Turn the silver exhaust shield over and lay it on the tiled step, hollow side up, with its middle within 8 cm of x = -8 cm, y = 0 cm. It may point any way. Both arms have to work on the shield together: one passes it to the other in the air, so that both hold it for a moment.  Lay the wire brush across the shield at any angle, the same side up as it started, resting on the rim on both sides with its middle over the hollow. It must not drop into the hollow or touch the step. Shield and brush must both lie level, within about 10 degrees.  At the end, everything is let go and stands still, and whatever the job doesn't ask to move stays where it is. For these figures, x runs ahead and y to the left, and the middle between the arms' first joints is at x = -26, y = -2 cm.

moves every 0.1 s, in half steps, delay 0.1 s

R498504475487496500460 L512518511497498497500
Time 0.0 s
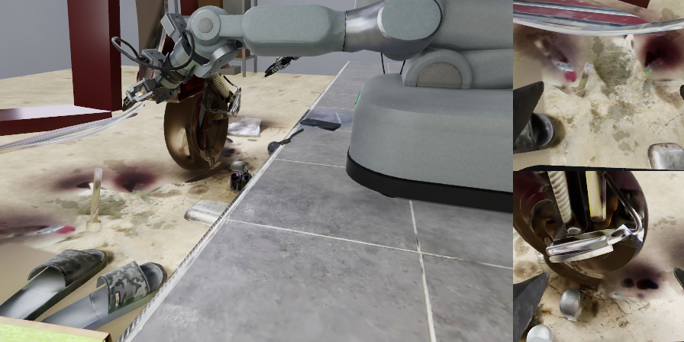C522 R511547620420560503502499600102e655478597 L432546471433559544555501583102e573500427

R497506448475494500460 L526536521496498495500
R495508436468492498460 L539552535495498491500
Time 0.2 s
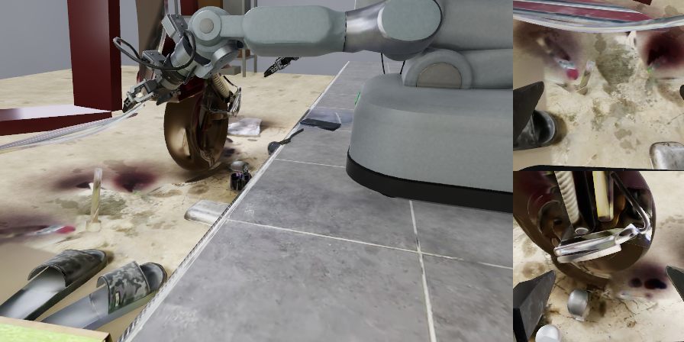C522 R510547615420560496500508600073e655478597 L434549472433561543554501584102e574500428

R494510428465490497468 L541558533492496488500
R497506459478494499480 L525534525496498493500
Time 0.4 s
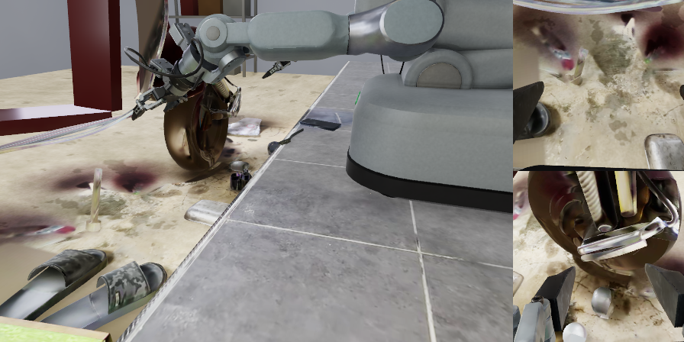C522 R510548608421559485497521598051e654479597 L438556475435565539553502585102e576501431

R496508457478496499490 L524532526496498493500e506500500
R496508438468494500500 L530546526491496492500e508500504
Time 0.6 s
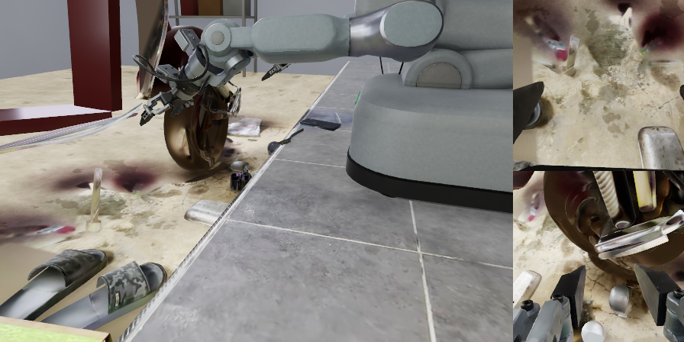C522 R510549604421558480495527596042e653480597 L439558476436567537551502586102e577501432

R497506454479494501500e490500514 L528536526496500493500
R498510458478494499500e488498519 L529538524495498491500
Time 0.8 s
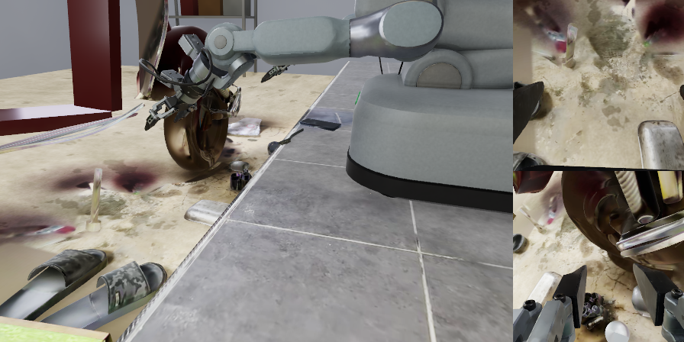C522 R509549598421555472493537593041e652480598 L443563480438569536551502586102e578501432

R496510438470492498500 L531548523492496490500
R497510454478494499500 L526536527496500493500
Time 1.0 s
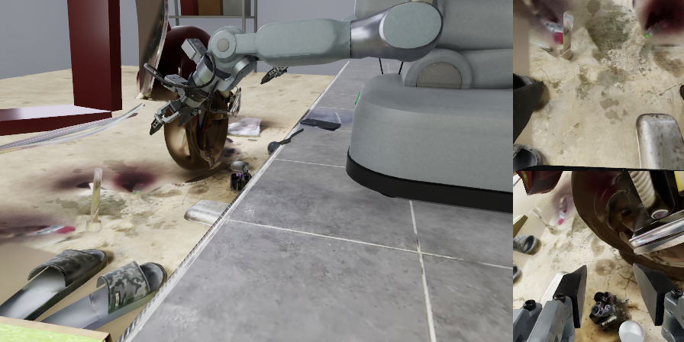C522 R509550592423552464491546588041e651481599 L445567481439573532550503587102e579502434

R497508454478494499500 L523538524496498493500e497500499
R496506438468492498500 L529550522493494492500e497502503
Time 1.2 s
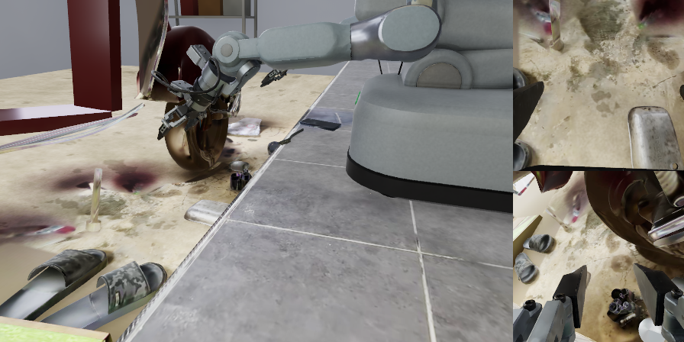C522 R509550589423550459489552585041e649482598 L447570483440574530548504587102e579502435

R495508455478494499500e483504512 L527538523496500493500
R496510457478496499500e480504515 L525538525495500491500
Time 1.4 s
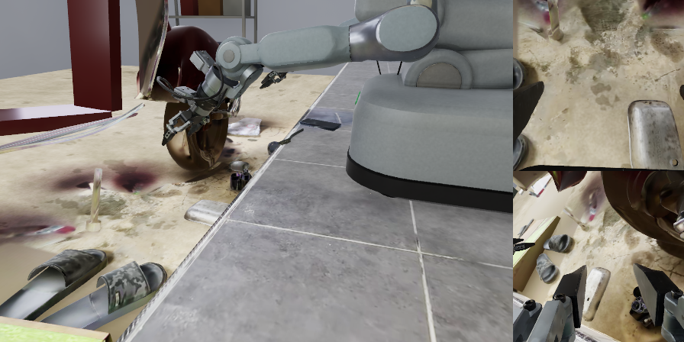C522 R508551583425546453487560579041e647483599 L450575486442576529548504587102e579502435

R496508440470492498500 L529550522490496491500
R499510454478494499500 L524538526496498493500
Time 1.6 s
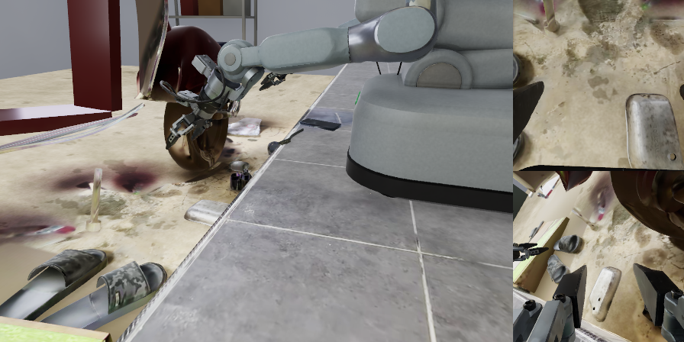C522 R508551577426541446485568571041e645484600 L452579487444579525547506588102e579503437

R496510457478494499500 L525540523495498491500e490500501
R496506438468492498500e467516503 L525550519492496490500e484502503
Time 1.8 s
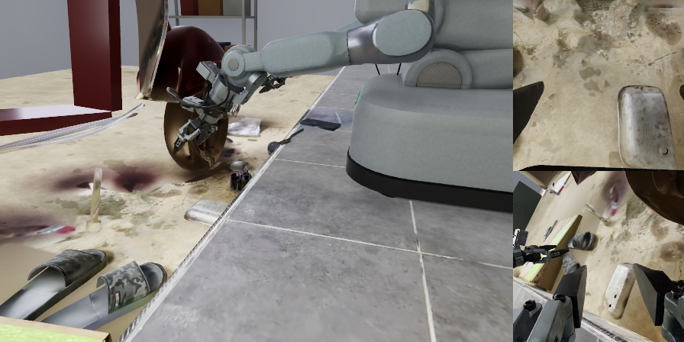C522 R508552573427537442484573566041e642486600 L454582488446581523546506589102e578503439

R495508455478494499500e475508508 L524540521496500493500
R499512454480494498500 L524542521496498493500
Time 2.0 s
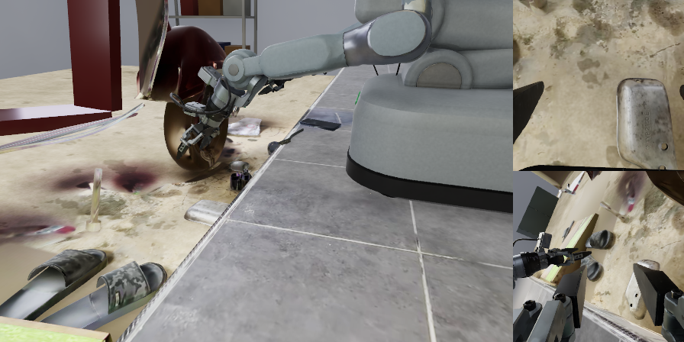C522 R507553567429532437483579559041e640487600 L458587491448583521546506589102e577503440

R496506440468492500500 L524552521492496490500
R496508453477494500500 L522540522495498491500e478500497
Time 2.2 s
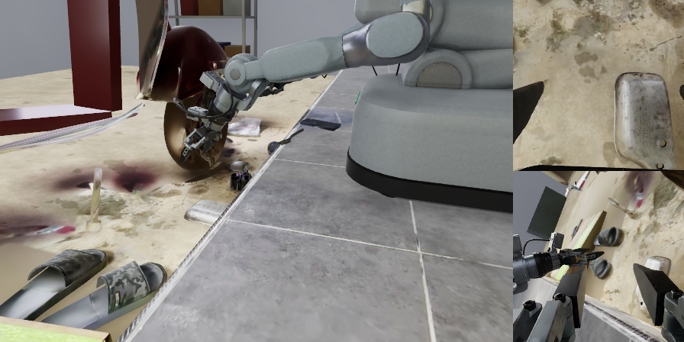C522 R507553561431524432481585549041e637489599 L459592493450585518544507589102e576504441

R496512457478494497500 L521542518493498492500e471498489
R494506441470492498500e456520496 L520554514489498491500
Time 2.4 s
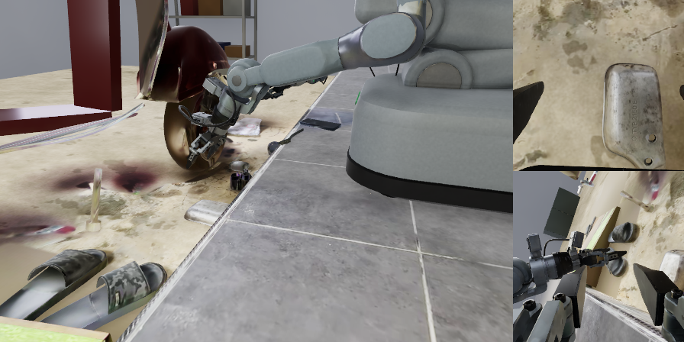C522 R507553558432519429481588543041e633491598 L461595493451586515543508590102e573504441

R496508453478496499500e467510503 L522542520496500493500
R498512458480494498500 L517540513496498493500e485504518
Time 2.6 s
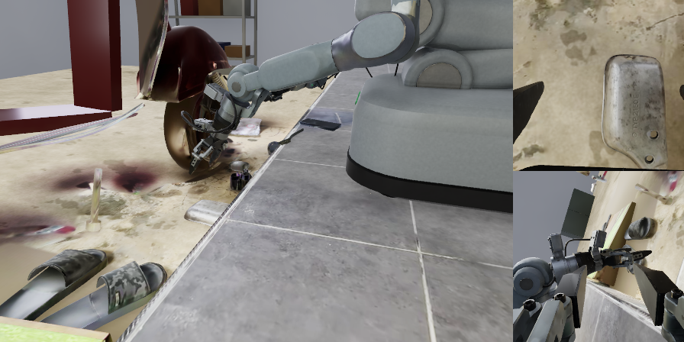C522 R506554553433514427480592535041e630492597 L463600495454588514543508590102e571504441

R498508450474492498500 L515548512493496492500
R495508453478494497500 L517544518493498492500
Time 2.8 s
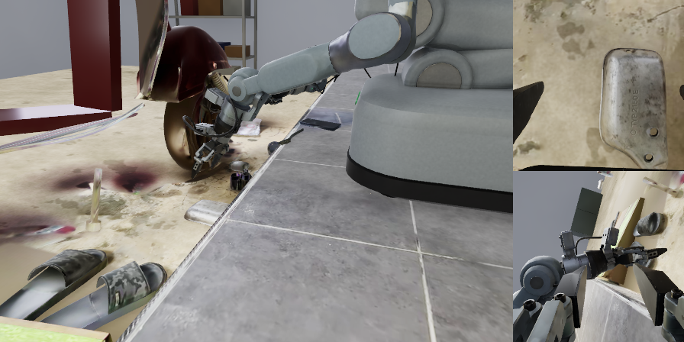C522 R506554547436506424480595525041e626494596 L465605497456589511541509591102e569504444

R498508463480496498500 L512538511496498495500
R496504470478496499500 L508532506496498495500e469498496
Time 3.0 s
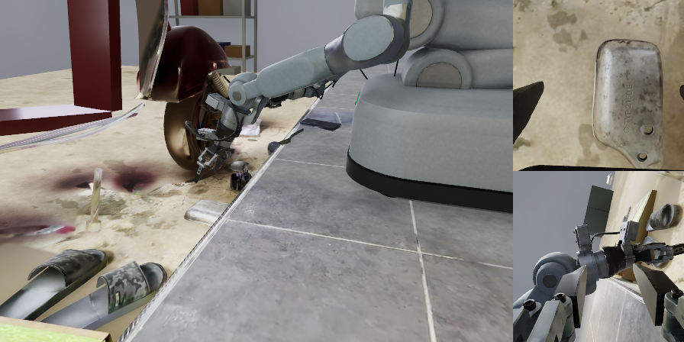C522 R506555543437501422480596518041e623496594 L466608498458590509541510591102e567505446

R497506472480496498500e457510498 L508530504496498495500e464496487
R497506480485496499500e463506504 L501522502
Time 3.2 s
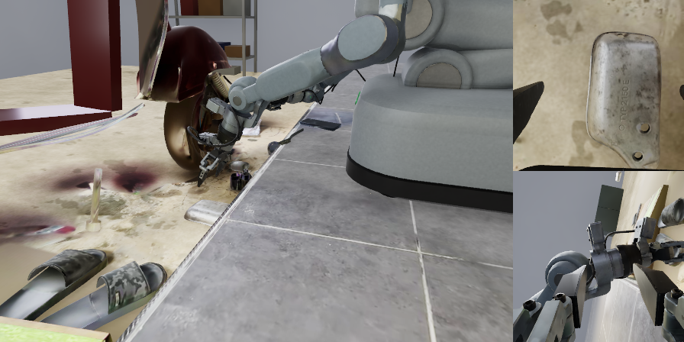C522 R505555540438495422480598509041e619498593 L467611499460591508540510591102e565504446

R501508485494496500500 L503514501
R498504488491496499500 L504514501497500497500
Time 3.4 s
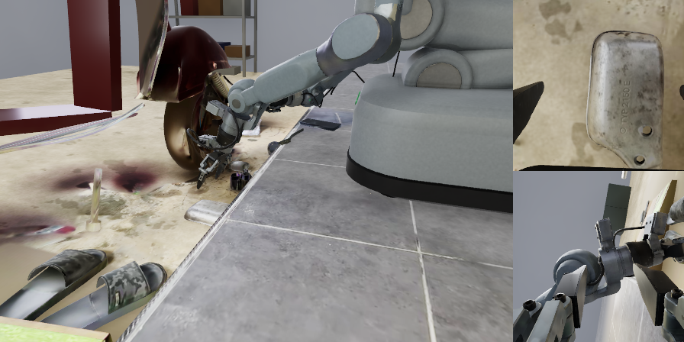C522 R506556539439493421480598507041e616498593 L467613498460591507540511591102e563504446

R499500485487496500500 L501514504e471496491
R497504484485496499500 L501514504e466494486
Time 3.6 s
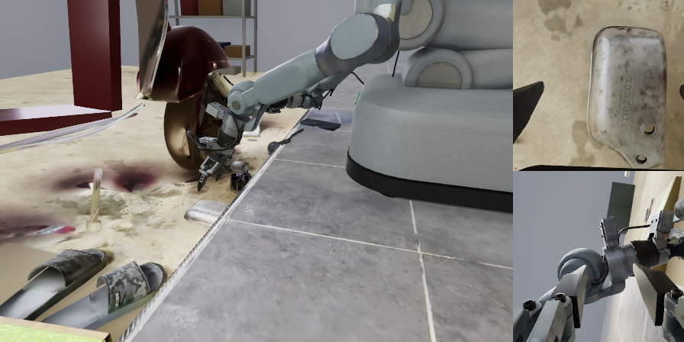C522 R506555538440489421480598502041e613499592 L467614500461592507539510591102e561504445

R499506484485496499500e459504497 L501516496496502499500
R497506486489496499500e463502504 L502514499
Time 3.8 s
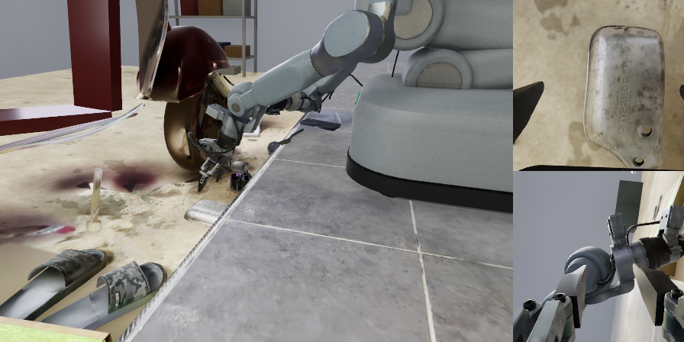C522 R505555536441484421480598495041e610500591 L467616498461592506540511591102e559504444

R501506491 L501506504
Le487496492
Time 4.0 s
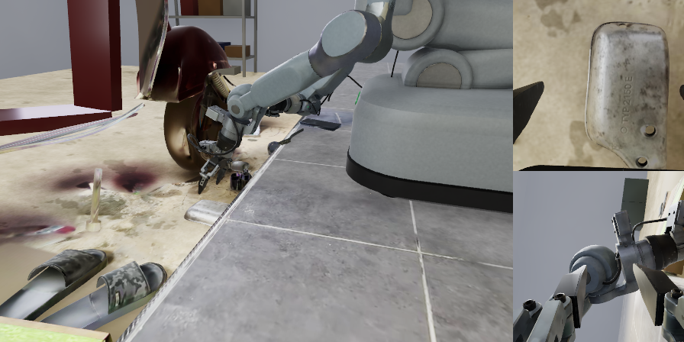C522 R506556535442483420480598494041e607500592 L467617498461592505540511591102e558503445

Le487496492
hold
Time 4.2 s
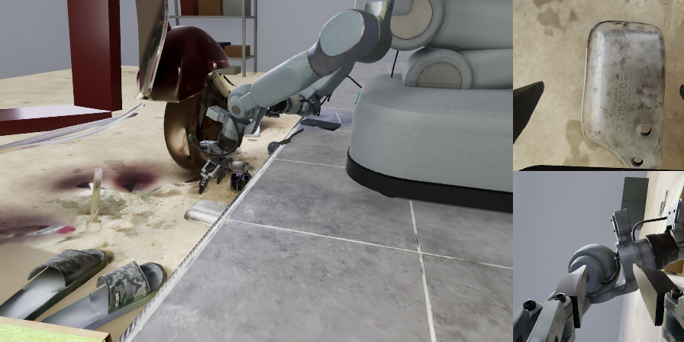C522 R506556535442483420480598494041e607500592 L468617499462592506540511591102e558503444

hold
hold
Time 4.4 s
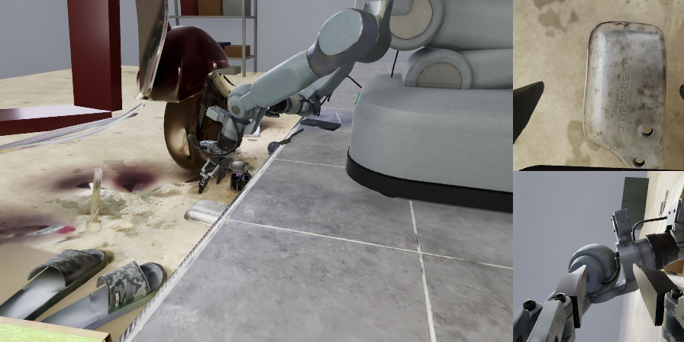C522 R506556535442483420480598493041e607500592 L468617499461592506540511591102e557503444

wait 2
L516524505
L535548509500502500500
L544548510
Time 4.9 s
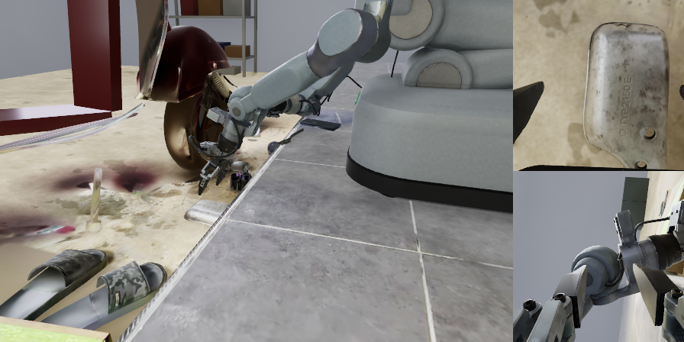C522 R506556535442483420480598493041e607500592 L469620500460592506540512591102e558503445

L529548505499504496500e480498509
L512548504e465496514
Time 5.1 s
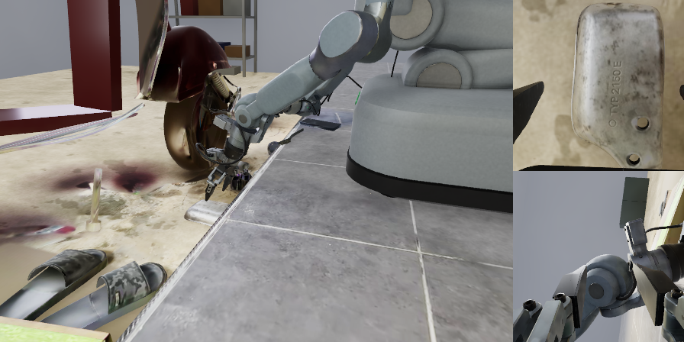C522 R506556535442483420480598493041e607500592 L473625501462592507541511591102e556503446

L501546497
L506540498
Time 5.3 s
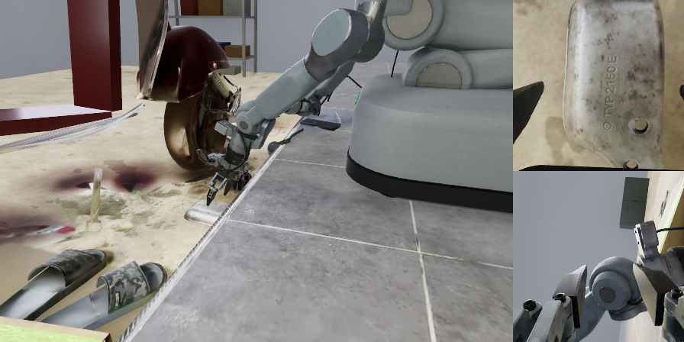C522 R506556535442483420480598493041e607500592 L473630500461592506542512590102e554503448

L507532502
L505520502
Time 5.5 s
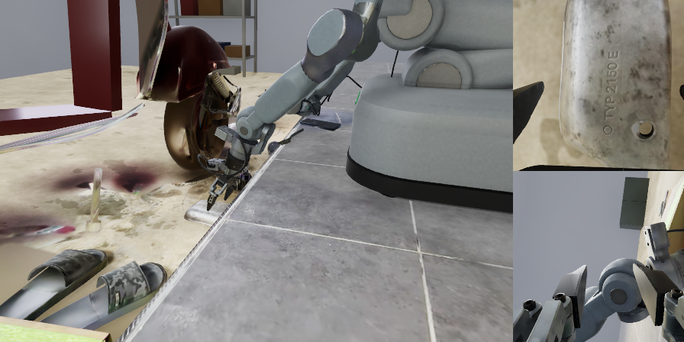C522 R506556535442483420480598493041e607500592 L473633500462592506542512590102e552503450

L503516501
L504516505e480496505
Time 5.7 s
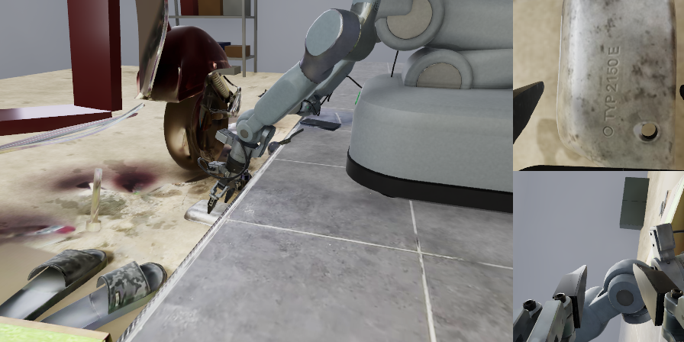C522 R506556535442483420480598493041e607500592 L473634500462592506542512590102e551503451

L504516505e479494505
L499514498
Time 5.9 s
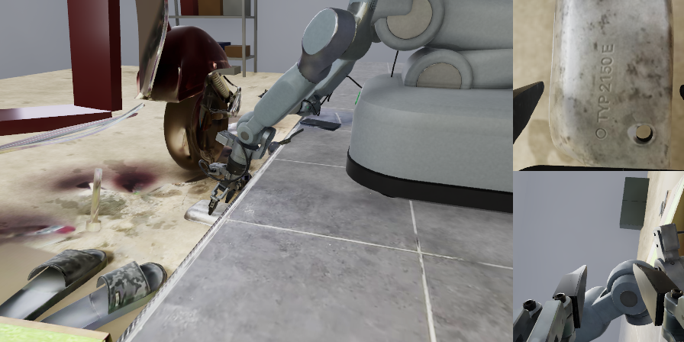C522 R506556535442483420480598493041e607500592 L474636501462592506542511590102e549503452

L501516497
L503514503
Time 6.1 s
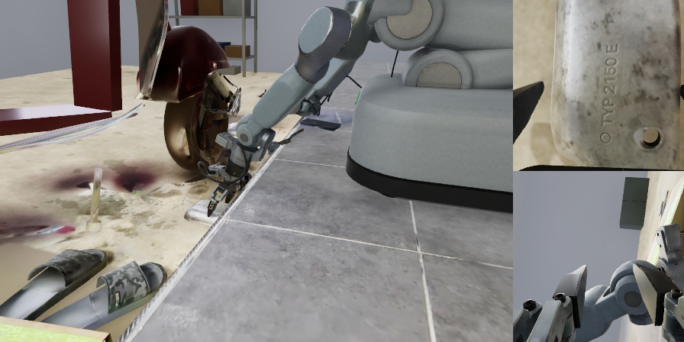C522 R506556535442483420480598493041e607500592 L473637500462592506542512590102e548502453

L505508502500500500495
L503502501500500500495
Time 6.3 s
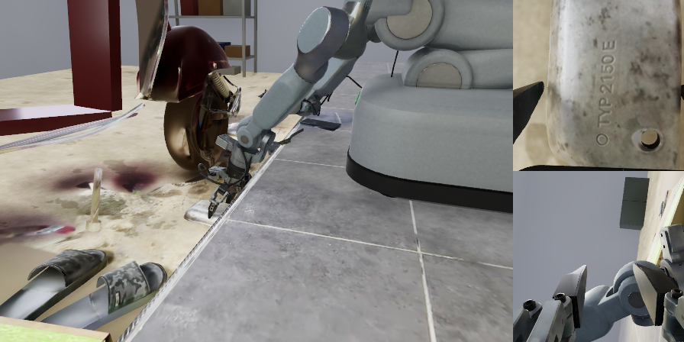C522 R506556535442483420480598493041e607500592 L473638500462592506542512590101e548502454

L503502501500500500490
L503502501500500500490
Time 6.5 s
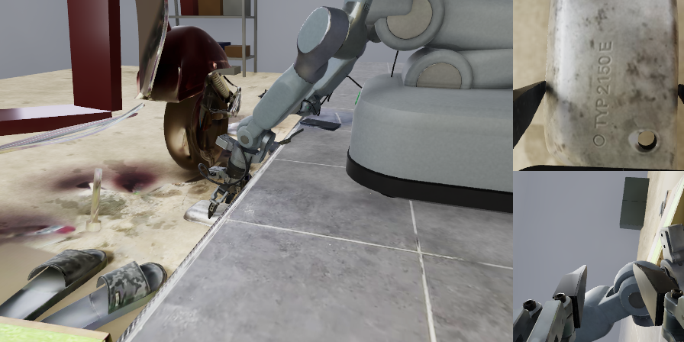C522 R506556535442483420480598493041e607500592 L473638501461592506542512590098e548502454

L503502501500500500490
L503502501499500498495
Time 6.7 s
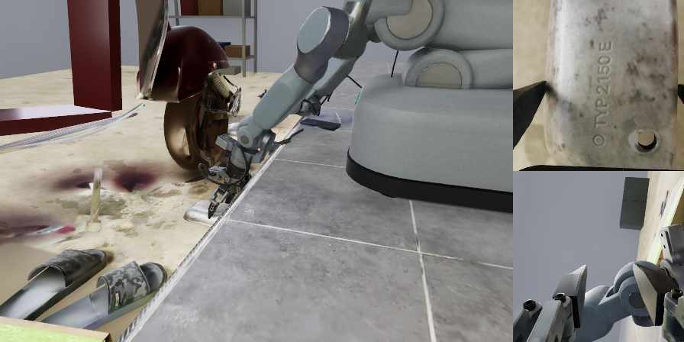C522 R506556535442483420480598493041e607500592 L473638501461592506542512590098e548502454

L503502501499500498495
L503502501500500500495
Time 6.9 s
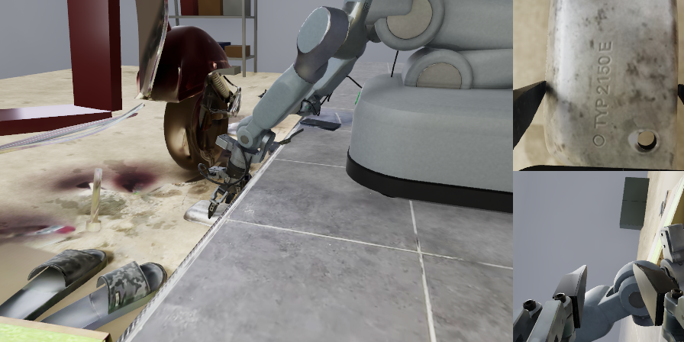C522 R506556535442483420480598493041e607500592 L473638501462592506542512590098e547502454

L504502501500500500505
L504502501
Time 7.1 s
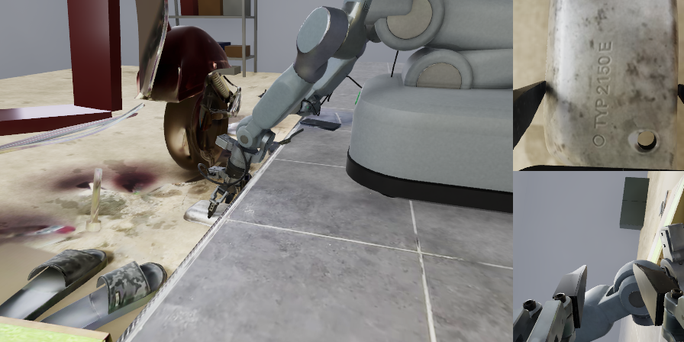C522 R506556535442483420480598493041e607500592 L473638501461592506542512590098e547502455

L504502501
L504502501
L504502501
L504502501
L504502501
hold
L501492504506500498490
L500482506511500496490
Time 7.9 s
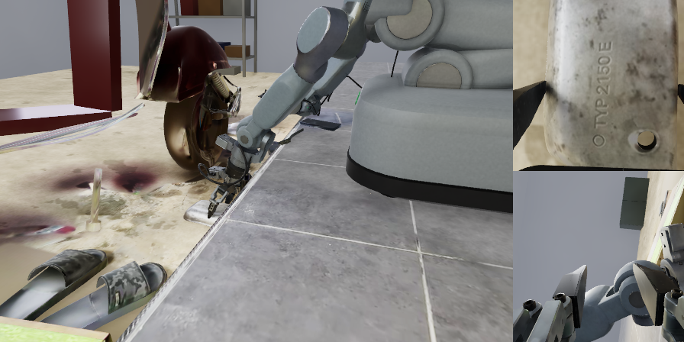C522 R506556535442483420480598493041e607500592 L474638501462592507542511590098e548502453

L492460509526500495490
L486444513536498494490
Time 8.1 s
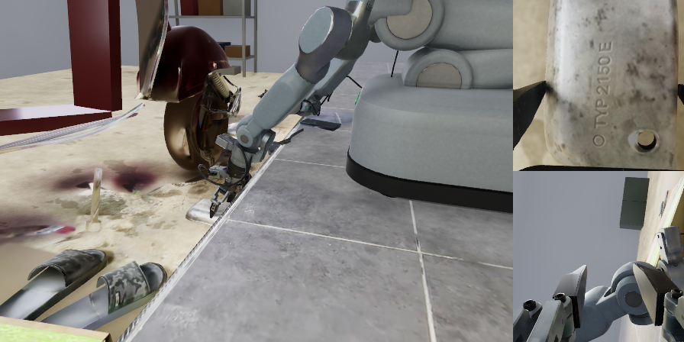C522 R506556535442483420480598493041e607500592 L475635502465592515543502590098e549502447

L484426514540498493490
L486414522540498493490
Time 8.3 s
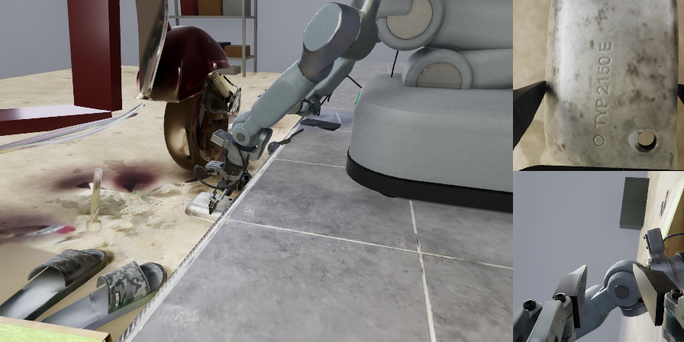C522 R506556535442483420480598493041e607500592 L474629502468591527542488590098e550501439

L487408524540498495490
L489410525540498495490
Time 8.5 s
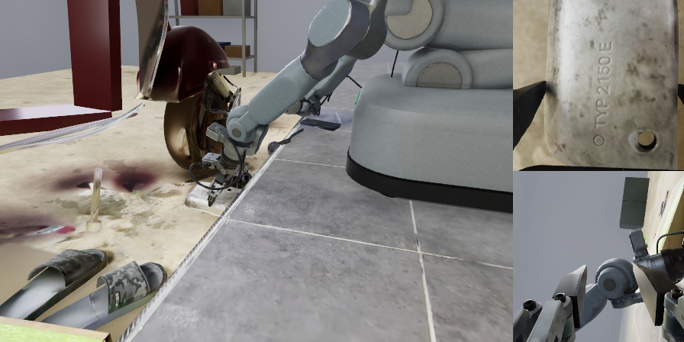C522 R506556535442483420480598493041e607500592 L474621505471587540540474588098e552499431

L496412520540500493490
L498412518540500493490
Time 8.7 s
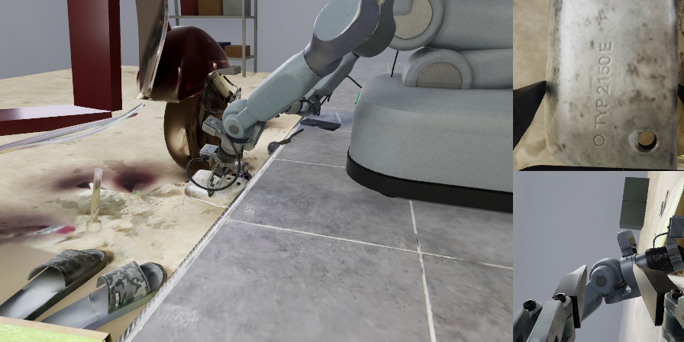C522 R506556535442483420480598493041e607500592 L474612507474581552539460583098e553497425

L501412516538498493490
L505414515538498493490
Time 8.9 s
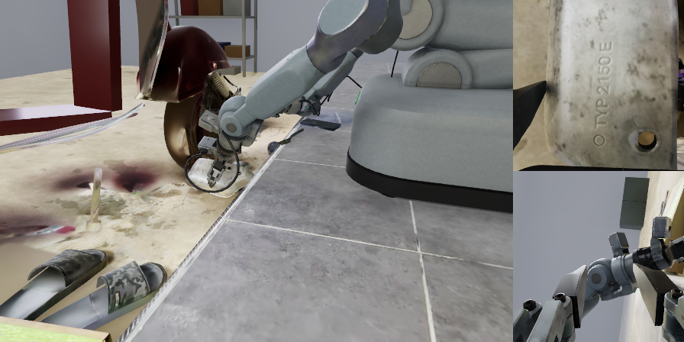C522 R506556535442483420480598493041e607500592 L475604509476574562537448577098e555495421

L510414518540498493490
L511416513540498493490
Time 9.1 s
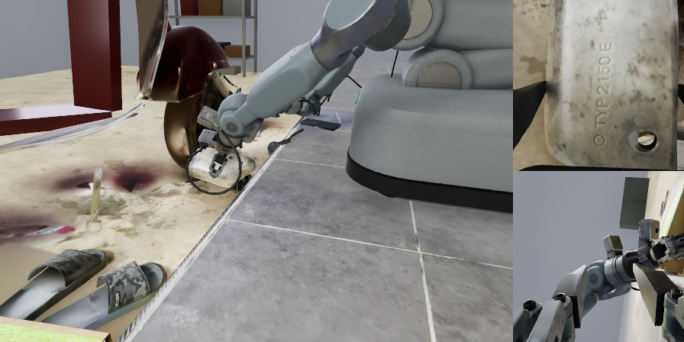C522 R506556535442483420480598493041e607500592 L477596511478565573535436568098e556493417

L515416514538498493490e508482468
L519418512538498493490e509484471
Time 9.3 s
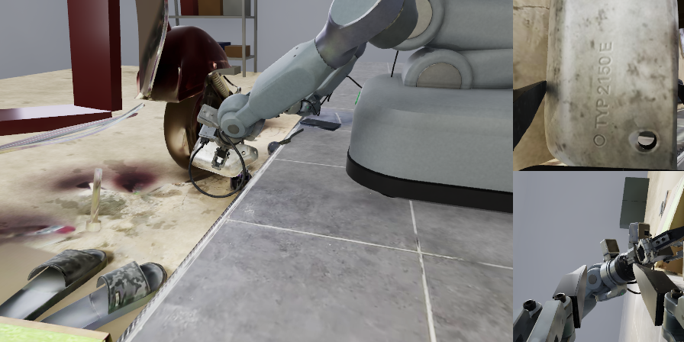C522 R506556535442483420480598493041e607500592 L479587512479555581532426559098e557492414

L526422514538500493490
L530424515539498491490
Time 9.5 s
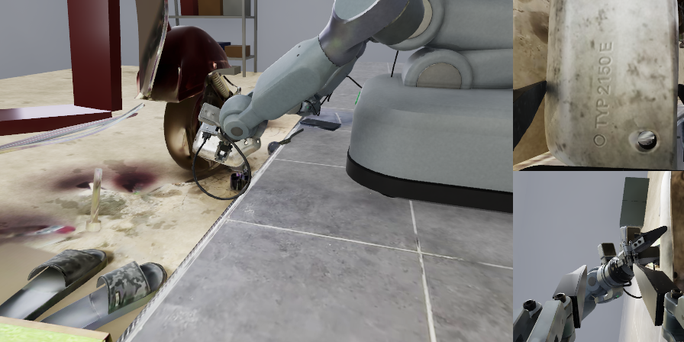C522 R506556535442483420480598493041e607500592 L483579514481543588530417547098e559491412

L529424511539498491490
L531426511538498493490
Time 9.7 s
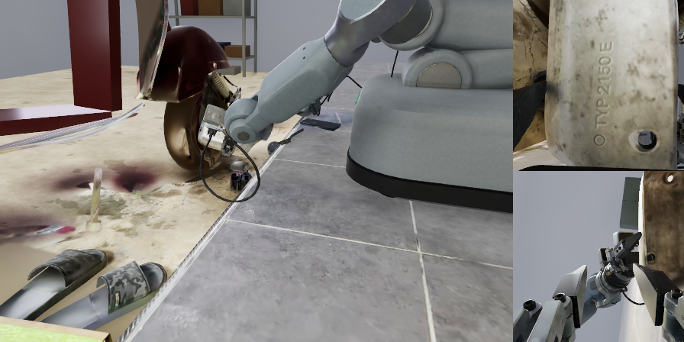C522 R506556535442483420480598493041e607500592 L486572516482531593526410535098e561490411

L535428509538498493490
L537428510539498491490
